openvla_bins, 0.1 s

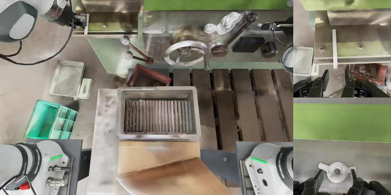R 551 -317 697, -2 -38 92, 100 -5 0, 57. L -274 -288 624, 4 -13 99, 100 4 -3, 34. Camera 723, -2 -29 -96

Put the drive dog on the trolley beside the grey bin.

128 128 128 128 128 128 162 129 131 123 127 129 130 98
